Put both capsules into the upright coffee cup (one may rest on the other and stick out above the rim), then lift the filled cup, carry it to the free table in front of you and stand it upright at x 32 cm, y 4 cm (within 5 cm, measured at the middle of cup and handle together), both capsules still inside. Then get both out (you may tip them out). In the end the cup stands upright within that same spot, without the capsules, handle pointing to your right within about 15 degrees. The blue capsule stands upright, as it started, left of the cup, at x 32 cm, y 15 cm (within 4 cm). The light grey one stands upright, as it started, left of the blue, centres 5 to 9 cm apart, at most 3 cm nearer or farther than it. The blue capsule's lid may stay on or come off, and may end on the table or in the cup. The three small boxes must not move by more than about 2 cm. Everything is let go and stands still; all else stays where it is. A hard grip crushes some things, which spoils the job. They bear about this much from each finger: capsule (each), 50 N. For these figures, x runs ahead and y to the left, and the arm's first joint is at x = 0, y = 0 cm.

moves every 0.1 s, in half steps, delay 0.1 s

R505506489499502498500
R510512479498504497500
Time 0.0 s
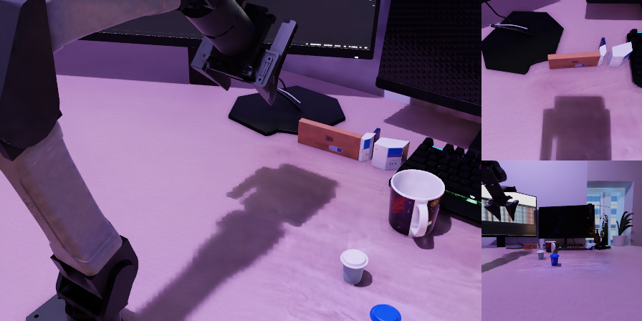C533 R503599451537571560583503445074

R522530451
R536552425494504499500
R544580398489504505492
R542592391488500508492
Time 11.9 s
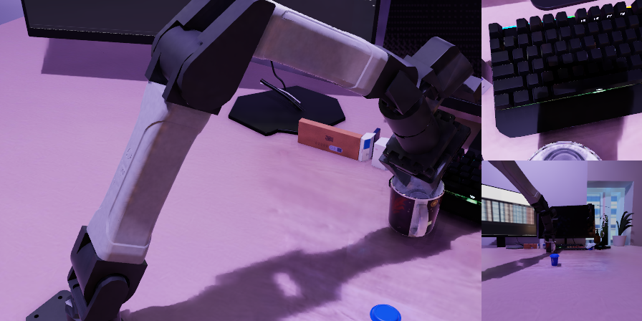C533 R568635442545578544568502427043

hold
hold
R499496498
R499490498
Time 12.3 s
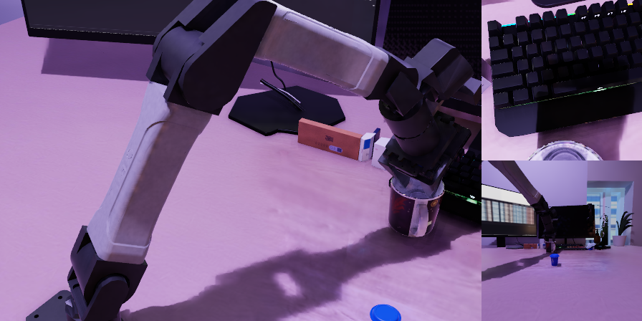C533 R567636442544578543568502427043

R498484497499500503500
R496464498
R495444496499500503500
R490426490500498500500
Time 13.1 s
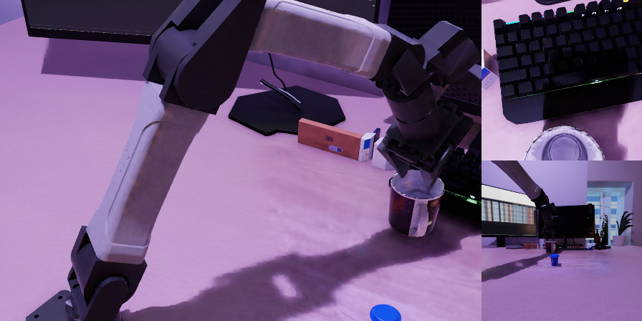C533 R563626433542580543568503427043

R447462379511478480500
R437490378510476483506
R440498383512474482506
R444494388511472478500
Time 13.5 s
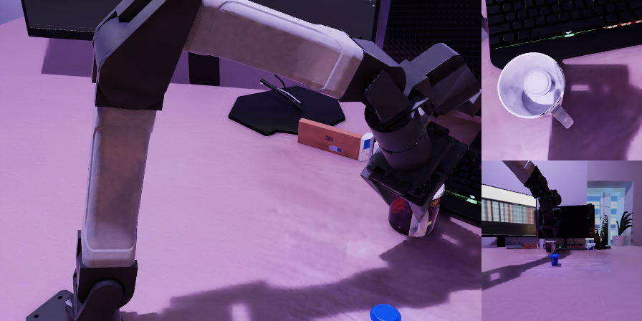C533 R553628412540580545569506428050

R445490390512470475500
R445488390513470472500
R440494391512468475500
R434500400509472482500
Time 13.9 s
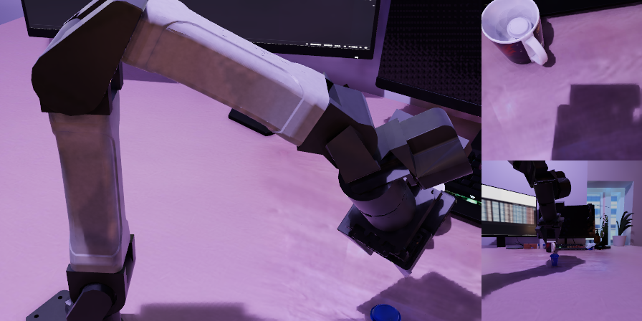C533 R544630389543575551572505431050

R432504411509474484500
R447500439507480488504
R463496460505486489500
R479492487505488489500
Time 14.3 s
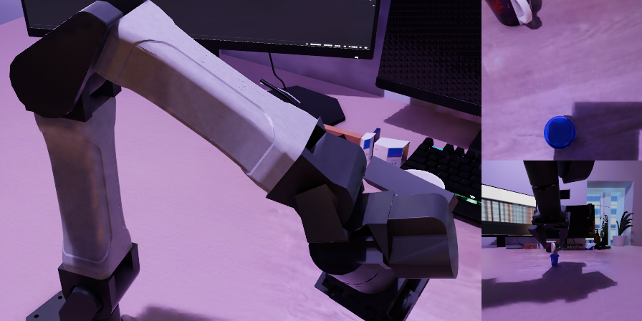C533 R537632373543573553574505433053

R489492505503488491500
R493490512504490492500
R495492511504492492500
R497492509504494492500
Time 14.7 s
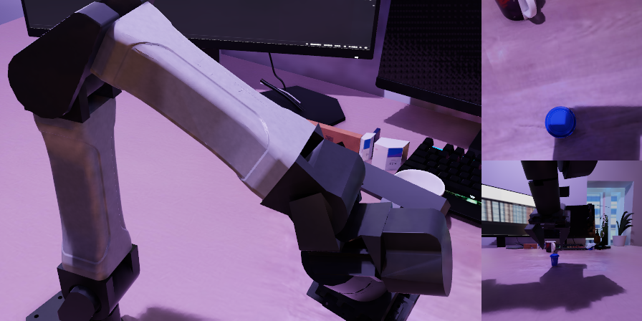C533 R536632373542573555576505435053

R498492508504494492500
R497492507503496493500
R495494503
R495494503
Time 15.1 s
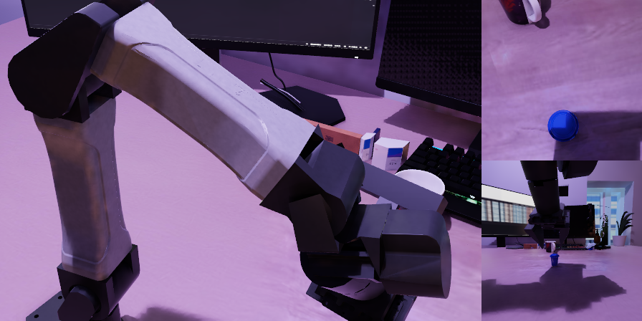C533 R536631374542571557578504437053

R498494501
R502494499
hold
hold
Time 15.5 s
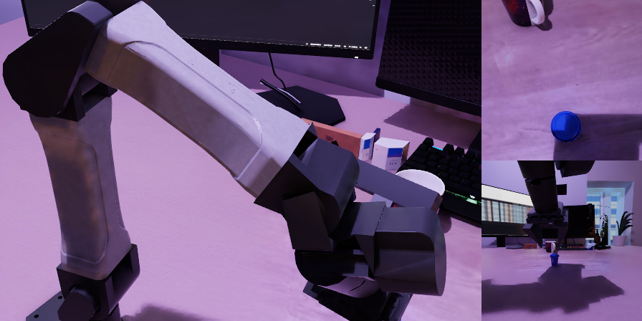C533 R536631374543570557578503437053

hold
R512506504499502498500
R523512509498504497500
R543528524497506495500
R564542537497506492500
R567554546497506495500
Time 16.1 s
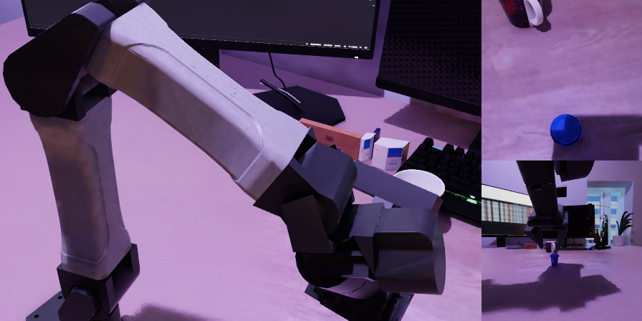C533 R538633378544569558578503437053

R566566540496506498500
R547562523494508502500
R532552512494506502500
R521536503494506502500
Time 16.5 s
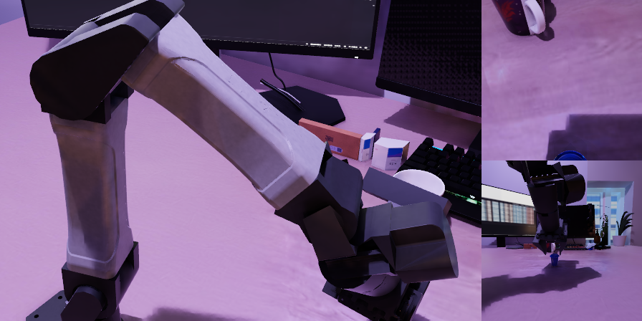C533 R543640385543568559579503438053

R513528498495504503500
R511526498495504503495
R509524499493504504495
R509524499493504504500
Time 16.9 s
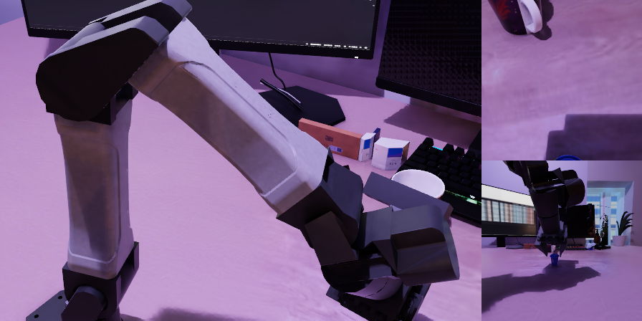C533 R544641385544568559579503438046

R509524499493504504500
R509522499496504505500
R509522499496504505500
R506518498496504505500
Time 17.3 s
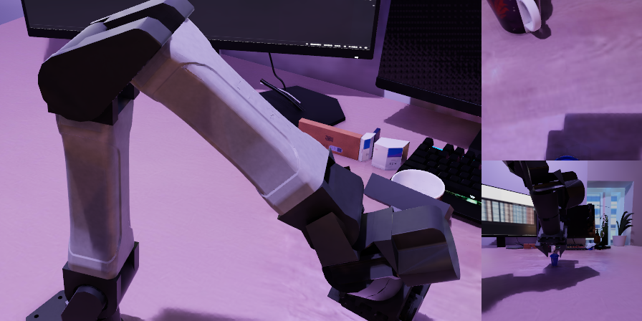C533 R544643385543569558578504438048

R506510498496502501495
R506502498497502499495
R503500498499502498489
R500500500500500500489
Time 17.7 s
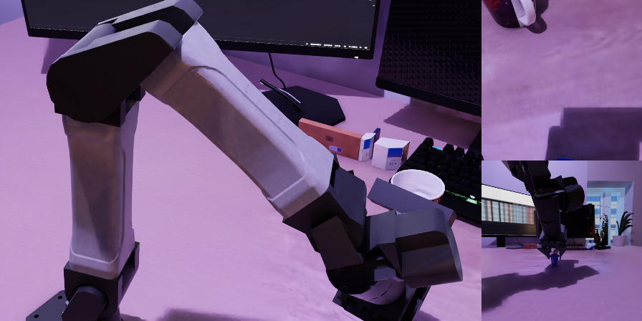C533 R545644384544570556577503437038

R498502501500500500489
R498502501501500502489
R498502501501500502489
R498500501500498500495
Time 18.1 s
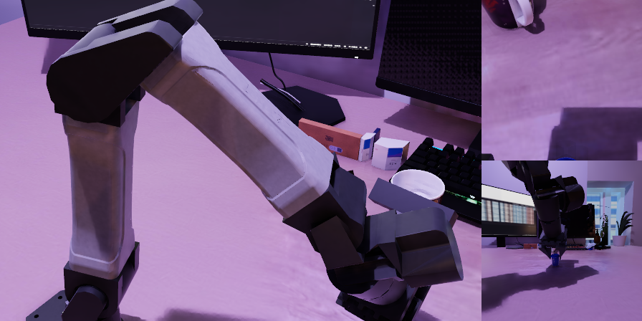C533 R545644384544570556577503436035

R498502501500498500495
R496496501501498502495
R492490503502498503505
R490468510502498506500
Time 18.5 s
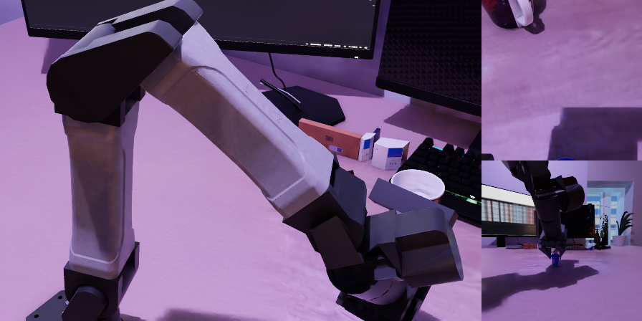C533 R545644384544570556577503436035

R487444516501496509500
R501420545501486509500
R522398568501480502500
R541396600501470497500
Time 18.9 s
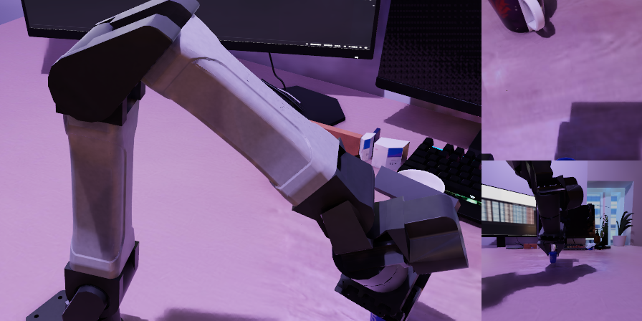C533 R546637390538572559581505441035

R543412621502464499500
R541434632502460506500
R535450633501460512500
R529454621500462514500
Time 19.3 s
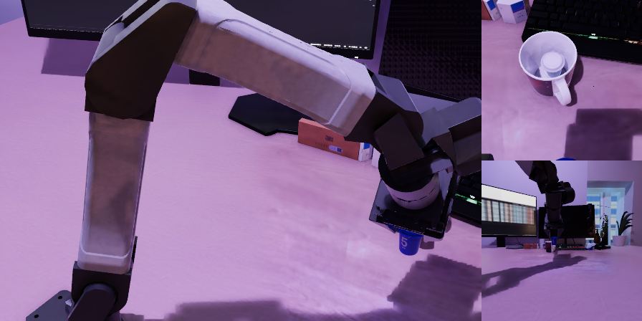C533 R557626412526570566592502461035

R528450612500464510500
R523454581501472504500
R518460558501480502500
R501474526502488503500
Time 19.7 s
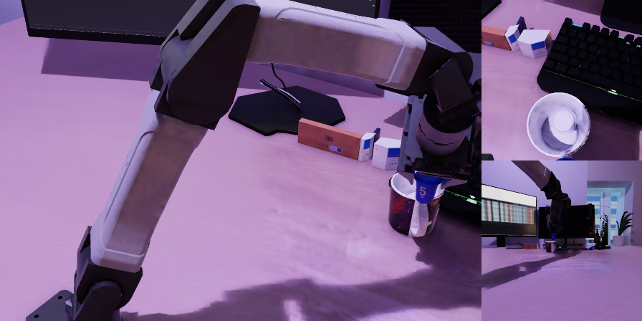C533 R565620429516571569597502476035

R494482509502492503500
R487486502502494503500
R489484502502494503500
R492484503504494502500
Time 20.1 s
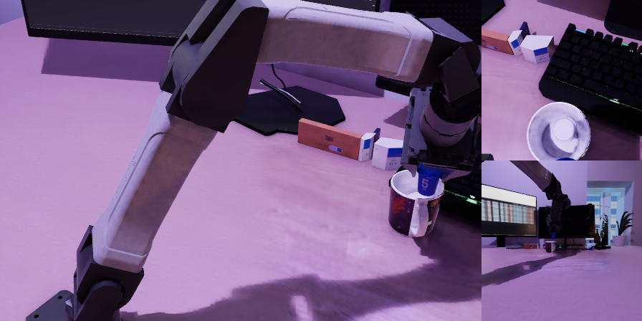C533 R565620430514571569597503477036

R492484503
R495484503
R495488503
R498492501
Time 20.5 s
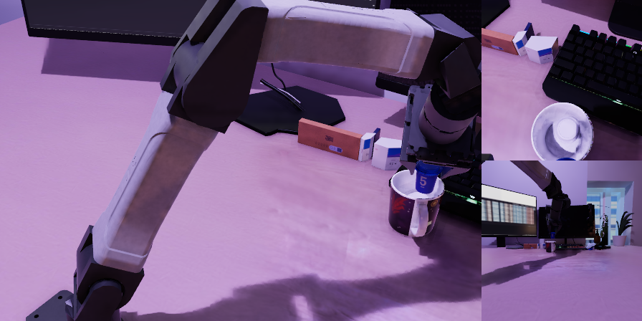C533 R565618430512571570598503479036

hold
hold
hold
hold
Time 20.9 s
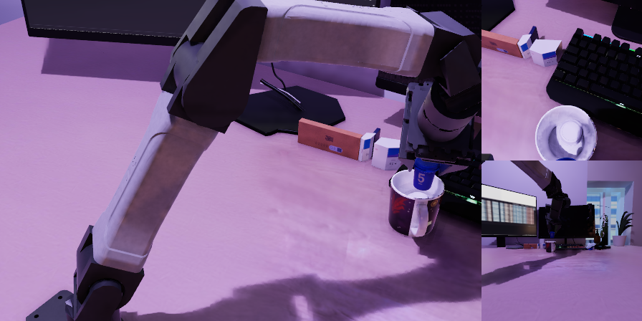C533 R564618431511570570598504480036

hold
R508500512499502498500
R510500522
R522510543499506498500
R528520566499506498500
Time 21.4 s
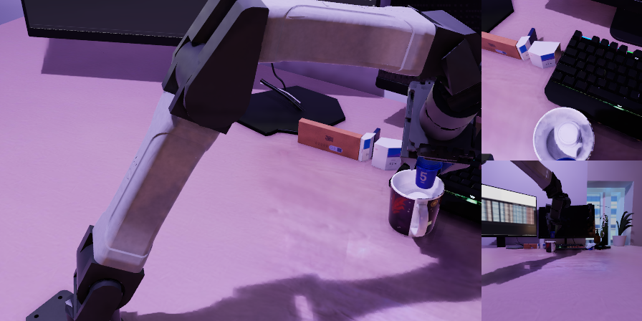C533 R565618432512570571598504480036

R531540571499506496500
R537552562499506491500
R533558531496508491500
R527562508496508493500
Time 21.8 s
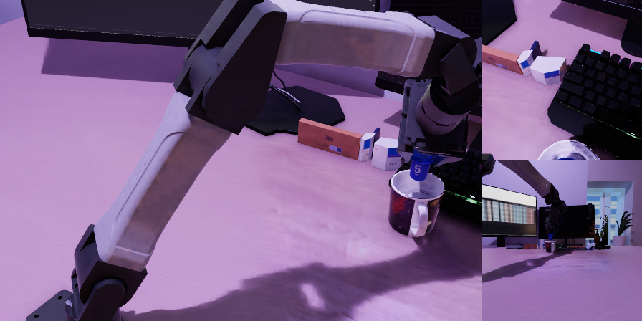C533 R567623443510568572598504483036

R515562494493508497500
R507556493493508500500
R506544491493508500500
R506532491494508499500
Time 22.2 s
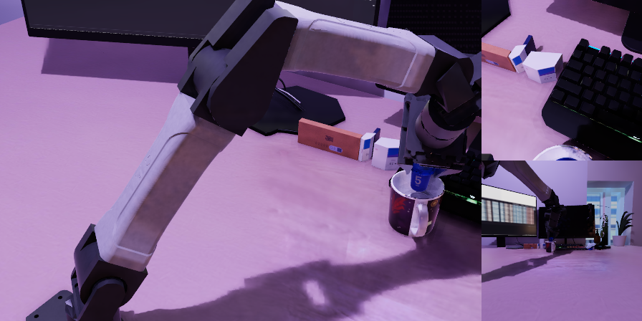C533 R567628443510569572598504483036

R507526493494508499500
R507526493494508499500
R507524493493508500500
R504524492493508500500
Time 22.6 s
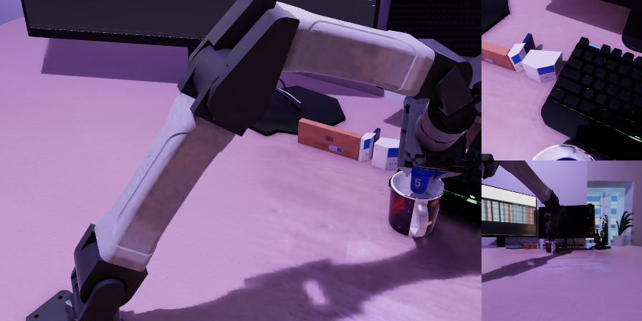C533 R568629443510568572598504483036

R504524492493508500500
R503522493496506501500
R502512496
R504504499
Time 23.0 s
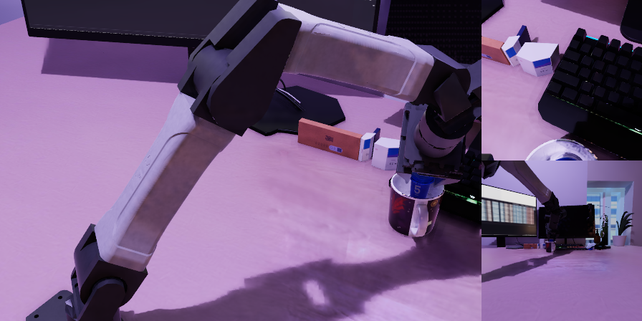C533 R568632442512570570598504480036

hold
hold
hold
hold
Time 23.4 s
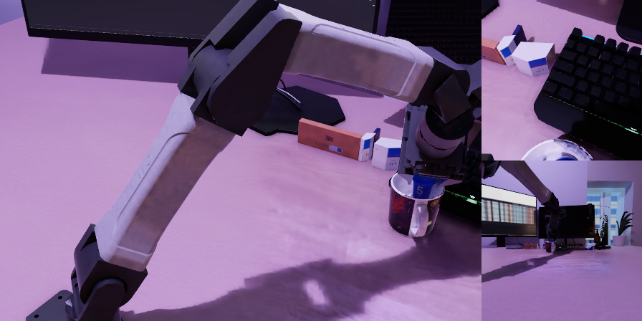C533 R569632442513570570598503479036

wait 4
R498500501498500501514
R498500501498500501510
R493492497499500503506
R488482493498500504500
R482452488497498507500
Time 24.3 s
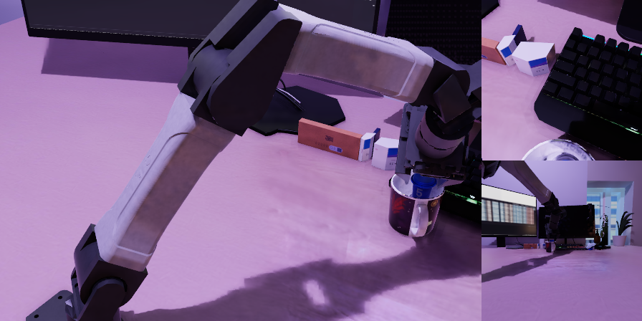C533 R568632442513570570598503479045

R478422481498496508500
R485398467506492501500
R490392453514486493500
R488434429524480489500
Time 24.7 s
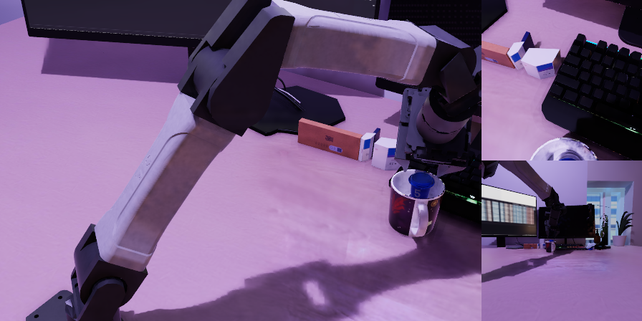C533 R567624440509571570598505482045

R491462412529476483500
R487494410531476481500
R481520421528478484500
R478518447522482490500
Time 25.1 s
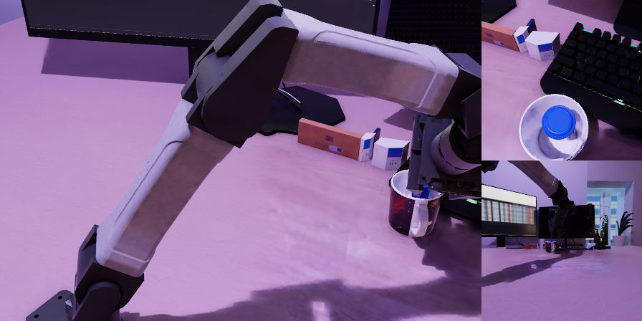C533 R566629424506563577599506487045

R486506466517488493500
R495486486513492491500
R492486498511494495500
R490488500509496499500
